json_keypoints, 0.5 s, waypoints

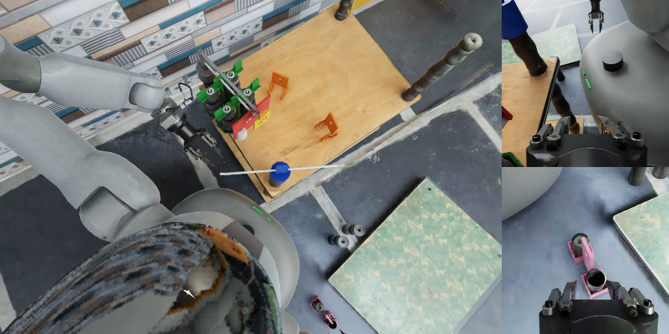R 45 -497 97, 25 44 -86, 85 -53 -3, 45. L 213 231 385, 3 -75 -66, -95 17 -24, 39. Camera 128 8 1257, 16 14 -98, 67 -75 0
{"right": {"points": [15.9, -549.9, 200.1, 18.0, -479.7, 97.5, 72.9, -513.9, 95.6]}, "left": {"points": [209.4, 321.2, 464.8, 185.3, 236.4, 378.2, 241.4, 226.2, 392.6]}}

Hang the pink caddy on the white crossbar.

{"right": {"points": [48.2, -548.3, 257.5, 30.4, -483.1, 153.6, 90.5, -496.0, 153.5]}, "left": {"points": [209.5, 321.1, 464.9, 184.7, 236.5, 378.1, 242.0, 226.0, 392.8]}}
